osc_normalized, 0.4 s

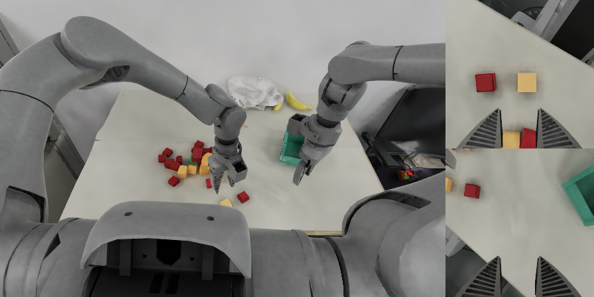R 412 -295 161, 0 0 -100, 70 -71 0, 51. L 423 -45 67, 0 0 -100, -51 86 0, 51. Camera -86 -37 821, 67 0 -74, 4 -100 3

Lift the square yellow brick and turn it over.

[0.000, 0.000, 0.000, 0.000, 0.000, 0.000, 0.14, -0.092, -0.020, -0.010, 0.000, 0.000, 0.000, 0.13]
